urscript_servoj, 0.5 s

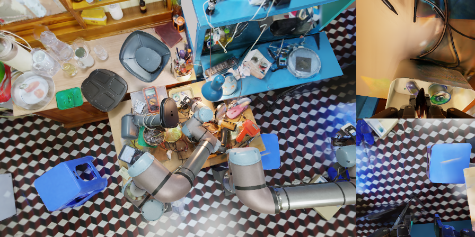R joints -7 -102 93 -89 -78 -85, 133 -716 400, 20 -16 -97, 20 97 -12, 37. L joints 35 -64 106 -145 -59 296, 582 -100 92, 54 14 -83, -23 97 1, 16. Camera 258 53 1395, 17 -4 -98, -25 -97 0
servoj([-0.1275, -1.7768, 1.6281, -1.5591, -1.3589, -1.4799]) # right
rq_move(146) # right
servoj([0.6087, -1.1125, 1.8454, -2.5266, -1.0316, 5.1714]) # left
rq_move(208) # left

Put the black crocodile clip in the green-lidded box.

rq_move(143) # right
servoj([0.6485, -1.0047, 1.8159, -2.5943, -1.0250, 5.2312]) # left
rq_move(254) # left
